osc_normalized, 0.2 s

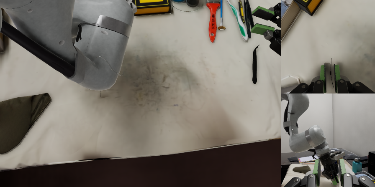R 410 -260 247, 16 95 27, 99 -17 0, 35. L 491 52 21, 32 -29 -90, -72 -69 -4, 16. Camera -10 -3 841, 39 -2 -92, 0 -100 2

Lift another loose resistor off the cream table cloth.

[0.000, 0.000, 0.000, 0.000, 0.000, 0.000, 0.20, -0.007, 0.009, -0.016, -0.006, -0.002, -0.002, 0.61]
